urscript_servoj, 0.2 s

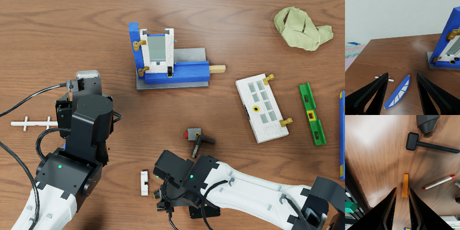R joints 59 99 52 -46 2 -37, 139 -36 30, 0 -8 -100, 100 9 -1, 22. L joints -21 61 38 -14 -32 -8, 326 224 210, 82 27 -51, 17 -96 -22, 55. Camera 34 36 901, 34 0 -94, 0 -100 0
servoj([1.0305, 1.7281, 0.9014, -0.8083, 0.0347, -0.6502]) # right
rq_move(193) # right
servoj([-0.3745, 1.0644, 0.6680, -0.2489, -0.5563, -0.1319]) # left
rq_move(102) # left

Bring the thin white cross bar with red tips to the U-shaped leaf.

servoj([1.0336, 1.6569, 0.9696, -0.8865, 0.0333, -0.6559]) # right
rq_move(191) # right
rq_move(104) # left
